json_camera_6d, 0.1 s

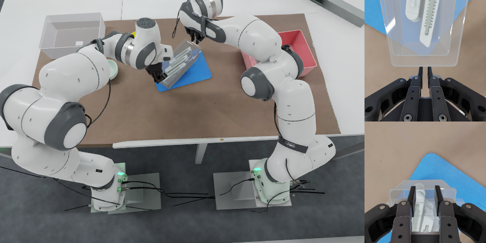R 69 -430 1165, 2 38 92, 77 58 -26, 28. L -124 -203 1079, 1 42 91, 78 56 -27, 12. Camera 1026, -2 -37 -93
{"right": {"position": [0.069, -0.430, 1.165], "rotation": [0.638, -0.717, 0.279, 0.769, 0.584, -0.259], "gripper": 0.028}, "left": {"position": [-0.124, -0.203, 1.079], "rotation": [0.627, -0.708, 0.324, 0.779, 0.565, -0.272], "gripper": 0.012}}

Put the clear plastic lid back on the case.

{"right": {"position": [0.066, -0.432, 1.167], "rotation": [0.631, -0.725, 0.276, 0.775, 0.582, -0.247], "gripper": 0.028}, "left": {"position": [-0.120, -0.218, 1.085], "rotation": [0.632, -0.723, 0.280, 0.775, 0.586, -0.237], "gripper": 0.012}}
